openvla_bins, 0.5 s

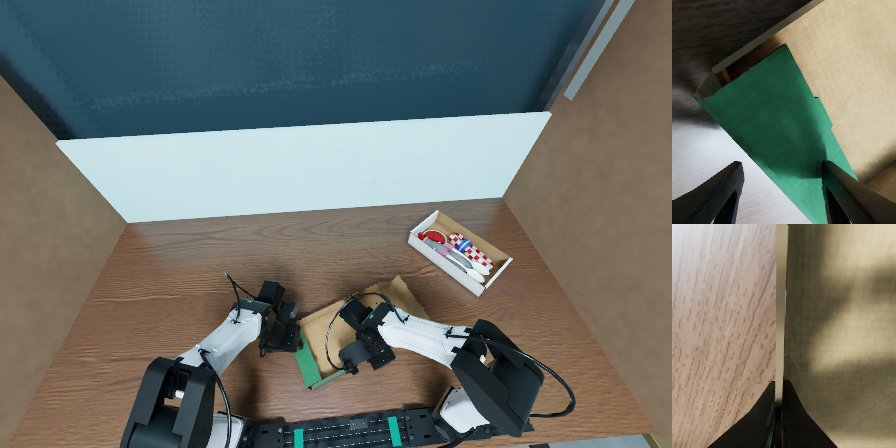R 104 370 789, 4 64 77, -44 -68 59, 2. L -123 347 792, 34 61 71, 94 -15 -32, 46. Camera 872, -2 -65 -76

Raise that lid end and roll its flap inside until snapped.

128 128 128 128 127 127 0 132 132 125 128 98 80 98
